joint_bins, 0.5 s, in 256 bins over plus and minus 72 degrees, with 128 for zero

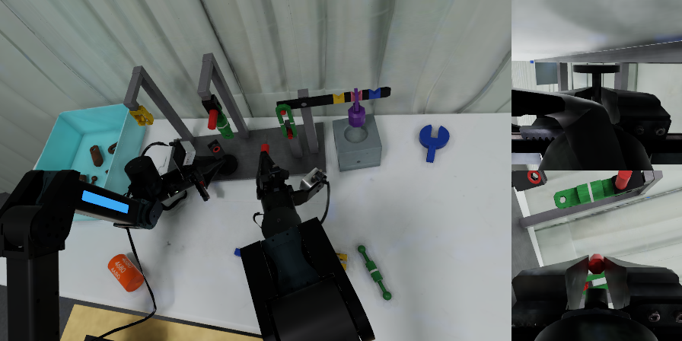R joints 29 136 56 86 6 103, 484 12 157, 91 42 5, 6 -25 97, 16. L joints 2 149 72 59 49 14, 540 164 45, 67 -71 -21, 73 69 -1, 12. Camera 165 -189 705, 45 32 -84, 20 -95 -26

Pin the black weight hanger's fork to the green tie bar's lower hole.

128 128 128 128 128 128 0 128 130 129 129 129 129 0
